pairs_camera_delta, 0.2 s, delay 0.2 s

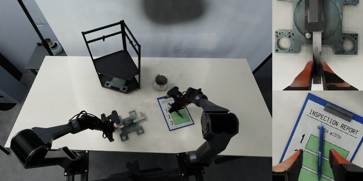R 235 100 951, -17 36 92, 78 -51 35, 49. L -131 226 908, 35 39 85, 39 77 -51, 14. Camera 920, -2 -52 -86

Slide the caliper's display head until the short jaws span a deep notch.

R: position x=+4 y=-5 z=-1 rotation rx=+0.9 ry=+1.4 rz=+0.4 grip=+1 | L: position x=+2 y=+4 z=+10 rotation rx=+1.6 ry=+0.4 rz=+0.9 grip=-14
